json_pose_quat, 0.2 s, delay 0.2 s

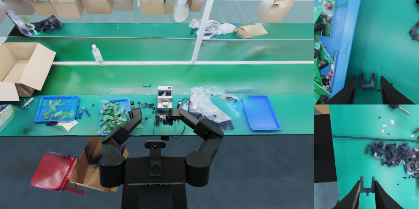R 407 -81 84, 3 34 -94, 100 -7 0, 20. L 501 171 22, 29 20 -94, 33 -94 -10, 36. Camera -109 6 1281, 49 -2 -87, -1 -100 2
{"right": {"position": [0.407, -0.081, 0.084], "rotation": [0.118, -0.722, -0.670, -0.128], "gripper": 0.020}, "left": {"position": [0.501, 0.171, 0.022], "rotation": [0.076, -0.971, -0.157, -0.162], "gripper": 0.036}}

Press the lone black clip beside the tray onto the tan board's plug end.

{"right": {"gripper": 0.015}, "left": {"position": [0.498, 0.170, 0.018], "rotation": [0.075, -0.972, -0.157, -0.159]}}
